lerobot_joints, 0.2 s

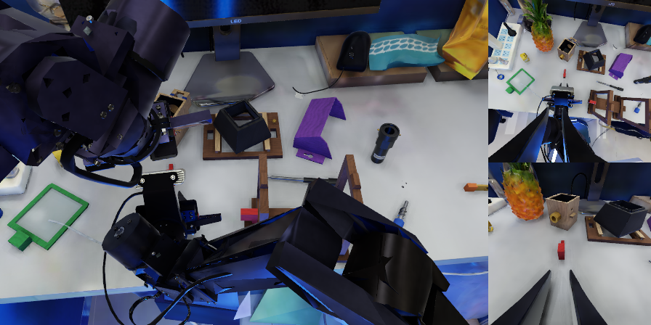R joints 50 136 81 19 52 29, 452 24 26, 91 -12 -40, -13 -99 1, 27. L joints -46 111 121 -71 -25 -36, 385 36 263, 57 -2 -82, -3 -100 1, 21. Camera 71 -12 607, 59 -15 -80, -25 -97 0
{"right_j1.pos": 50.1, "right_j2.pos": 135.6, "right_j3.pos": 81.0, "right_j4.pos": 19.1, "right_j5.pos": 51.6, "right_j6.pos": 29.0, "right_grip.pos": 30, "left_j1.pos": -46.3, "left_j2.pos": 111.0, "left_j3.pos": 121.4, "left_j4.pos": -70.7, "left_j5.pos": -25.3, "left_j6.pos": -36.1, "left_grip.pos": 24}

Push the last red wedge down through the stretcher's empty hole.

{"right_j1.pos": 49.1, "right_j2.pos": 136.2, "right_j3.pos": 82.1, "right_j4.pos": 21.2, "right_j5.pos": 50.7, "right_j6.pos": 27.2, "right_grip.pos": 30, "left_j1.pos": -46.3, "left_j2.pos": 111.0, "left_j3.pos": 121.4, "left_j4.pos": -70.7, "left_j5.pos": -25.3, "left_j6.pos": -36.1, "left_grip.pos": 24}
